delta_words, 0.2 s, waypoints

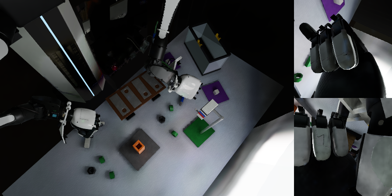R -260 839 170, 1 98 18, -100 0 5, 34, tips 39 97 68, 40 39 73, 23 74 8, 39 72 -5, 53 72 -17. L 168 802 351, -3 100 -8, 93 0 -36, 39, tips 30 -104 72, 31 -40 76, 19 -74 9, 32 -73 -5, 47 -73 -20. Camera 857, 0 93 36, 100 0 0

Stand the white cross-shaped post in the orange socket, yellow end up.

R right 2 up 24 near 1 tipright 1 close 34t500500500 L close 4t500500500i500501500
